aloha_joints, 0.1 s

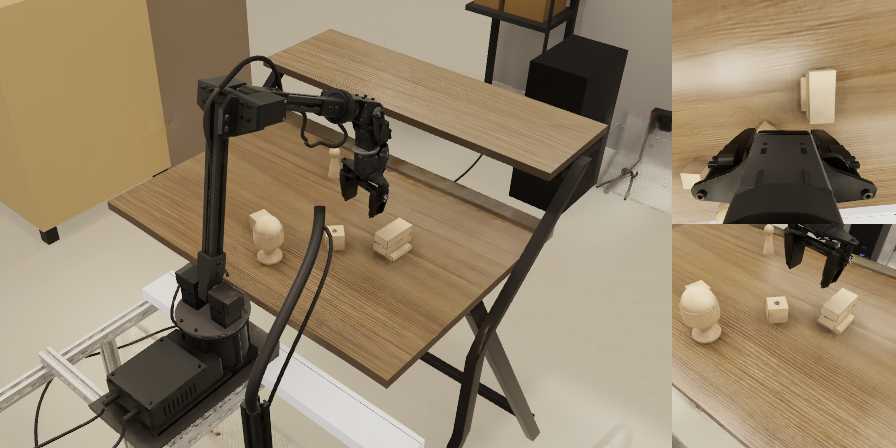R joints 0 11 14 2 65 8, 319 -1 88, -1 1 -100, -16 -99 -1, 50. Camera -478 -615 792, 61 52 -60, 64 -77 0
[0.002, 0.193, 0.240, 0.036, 1.139, 0.135, 0.99]

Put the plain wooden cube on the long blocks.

[0.226, 0.110, 0.360, 0.028, 1.090, 0.370, 1.00]
